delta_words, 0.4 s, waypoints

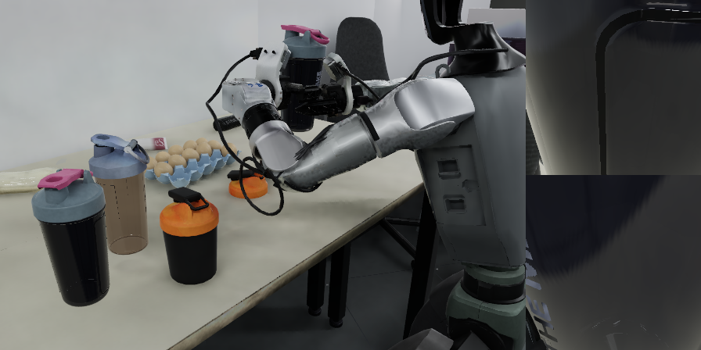R 63 200 863, -97 6 -22, -22 0 98, 81. L 77 169 874, 67 5 74, 74 1 -67, 75. Camera 411, 0 37 93, 100 0 0

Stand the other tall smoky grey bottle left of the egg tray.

R right 58 up 3 away 13 tipaway 0 open 1 L left 9 up 2 near 3 ccw 3 close 41
